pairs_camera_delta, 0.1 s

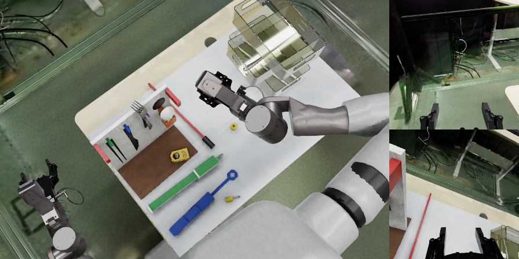R 36 -127 1051, -51 -44 74, 58 -81 -8, 48. L -463 119 1103, -51 -69 51, 85 -49 19, 70. Camera 1206, 0 -31 -95

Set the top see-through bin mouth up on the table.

R: position x=+5 y=-32 z=-1 rotation rx=-0.5 ry=+4.1 rz=-0.2 grip=+1
